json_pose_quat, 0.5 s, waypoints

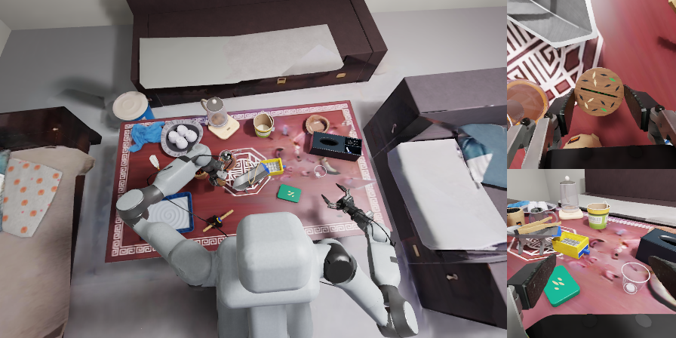R 339 -370 219, 82 51 -26, 53 -85 0, 100. L 450 194 131, -8 -16 -98, -90 43 1, 53. Camera 0 40 1411, 37 -2 -93, -7 -100 0
{"right": {"position": [0.339, -0.370, 0.219], "rotation": [0.168, -0.763, -0.219, -0.585], "gripper": 0.100}, "left": {"position": [0.450, 0.194, 0.131], "rotation": [0.079, 0.531, -0.842, 0.046], "gripper": 0.053}}

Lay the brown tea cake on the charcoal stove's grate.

{"right": {"rotation": [0.167, -0.763, -0.219, -0.585]}, "left": {"position": [0.545, 0.314, 0.132], "rotation": [0.068, 0.654, -0.751, 0.057], "gripper": 0.012}}
